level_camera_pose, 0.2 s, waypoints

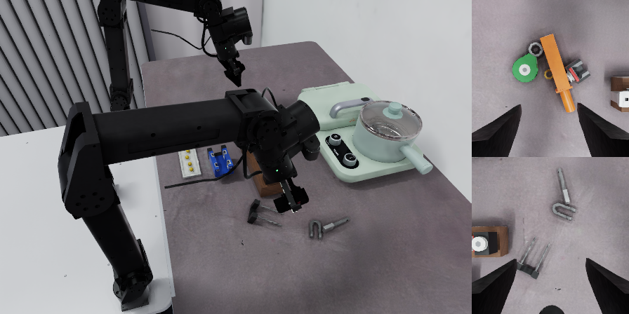R 101 529 419, 32 94 14, 25 6 -97, 73. L -6 547 887, 27 96 7, 27 0 -96, 60. Camera 687, -1 71 70, 100 1 0
R525632355532594514525506403073 L499637472527596507527500404060

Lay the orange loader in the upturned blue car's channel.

R528638356524597506527499404072 L498637472525597507527500404060
